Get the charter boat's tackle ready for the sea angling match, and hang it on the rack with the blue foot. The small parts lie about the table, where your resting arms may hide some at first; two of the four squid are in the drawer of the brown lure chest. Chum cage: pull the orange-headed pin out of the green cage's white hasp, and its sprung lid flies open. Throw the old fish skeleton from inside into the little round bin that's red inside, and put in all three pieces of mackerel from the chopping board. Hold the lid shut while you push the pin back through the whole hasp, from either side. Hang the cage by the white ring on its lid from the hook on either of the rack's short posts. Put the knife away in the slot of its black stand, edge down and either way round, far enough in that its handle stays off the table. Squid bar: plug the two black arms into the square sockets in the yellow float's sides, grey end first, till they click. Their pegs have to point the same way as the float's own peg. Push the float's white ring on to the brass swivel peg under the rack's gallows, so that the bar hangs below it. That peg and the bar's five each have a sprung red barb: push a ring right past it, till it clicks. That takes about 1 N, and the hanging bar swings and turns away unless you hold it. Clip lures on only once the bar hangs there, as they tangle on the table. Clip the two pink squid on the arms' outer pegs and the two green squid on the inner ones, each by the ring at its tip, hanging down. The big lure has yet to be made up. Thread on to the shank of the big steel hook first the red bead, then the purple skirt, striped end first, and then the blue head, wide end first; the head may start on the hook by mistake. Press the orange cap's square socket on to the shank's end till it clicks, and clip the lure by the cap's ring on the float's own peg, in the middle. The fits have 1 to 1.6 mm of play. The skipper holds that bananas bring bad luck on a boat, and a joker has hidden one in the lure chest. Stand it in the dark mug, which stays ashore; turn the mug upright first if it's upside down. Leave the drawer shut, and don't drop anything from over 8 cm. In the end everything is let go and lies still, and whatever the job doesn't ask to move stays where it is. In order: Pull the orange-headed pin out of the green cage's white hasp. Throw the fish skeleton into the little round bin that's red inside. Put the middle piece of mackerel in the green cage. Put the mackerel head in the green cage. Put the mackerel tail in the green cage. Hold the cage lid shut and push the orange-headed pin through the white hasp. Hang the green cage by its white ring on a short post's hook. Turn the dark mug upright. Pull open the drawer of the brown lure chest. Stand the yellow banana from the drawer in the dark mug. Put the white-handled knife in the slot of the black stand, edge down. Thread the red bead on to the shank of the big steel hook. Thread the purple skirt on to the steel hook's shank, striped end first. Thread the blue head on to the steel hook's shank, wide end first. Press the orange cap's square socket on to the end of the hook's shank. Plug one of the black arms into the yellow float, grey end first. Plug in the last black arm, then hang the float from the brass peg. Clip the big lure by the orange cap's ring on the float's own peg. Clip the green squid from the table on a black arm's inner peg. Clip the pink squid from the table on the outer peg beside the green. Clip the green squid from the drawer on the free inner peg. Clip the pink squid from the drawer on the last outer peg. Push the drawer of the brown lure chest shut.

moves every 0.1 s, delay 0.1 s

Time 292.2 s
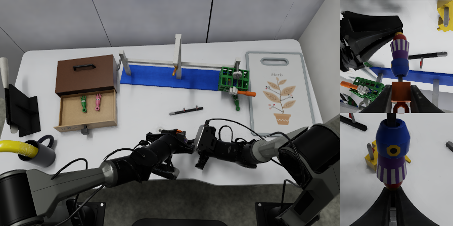C566 R507701308423556531537498593004 L501680309538571559409520536019

L499504498
L499503498
L499503498
L499503499
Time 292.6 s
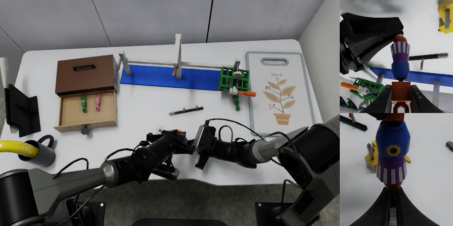C566 R507701308423556531537498593004 L501680309539571559409520536019

L499503498
L499503498
L499503498
L499503498
L499503499
L499503499
L499503499
L499503499
L499503499
L499503499
L499503499
L499503499
L499503499
L499502499
L500502499
L500502499
L500502499
L500502499
L500502499
R496494502501500502496 L499506497498499501490
R493489503503499505496 L500510496496499501490
R491486504504499506496 L500511495496500501490
R490483506504500507496 L500510495496500501490
R490483506504500507496 L500509495497501501490
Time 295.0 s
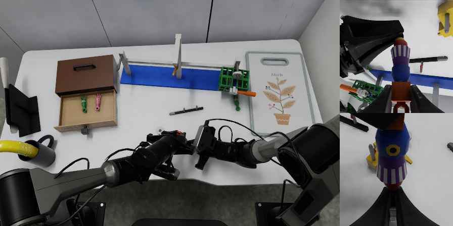C566 R506701307423555531536498593004 L501681309538572558409520535019

R491483506504500507496 L500509496497501501490
R491483506504500507496 L500509496497501501490
R491483506504500507496 L500509496497501501490
R496493503502500503496 L500504498498500501490
